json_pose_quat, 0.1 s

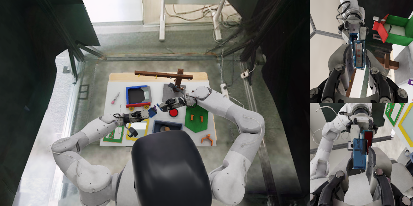R 419 -10 254, -17 95 -25, 0 -26 -97, 21. L 378 65 227, 10 -98 17, -14 -19 -97, 19. Camera 29 17 1239, 39 1 -92, 0 -100 -1
{"right": {"position": [0.419, -0.010, 0.254], "rotation": [0.607, -0.790, -0.052, 0.068], "gripper": 0.021}, "left": {"position": [0.378, 0.065, 0.227], "rotation": [0.021, 0.083, -0.637, 0.766], "gripper": 0.019}}

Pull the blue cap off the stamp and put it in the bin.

{"right": {"rotation": [0.607, -0.790, -0.053, 0.068], "gripper": 0.000}, "left": {"position": [0.379, 0.069, 0.224], "rotation": [0.039, 0.149, -0.656, 0.738], "gripper": 0.001}}
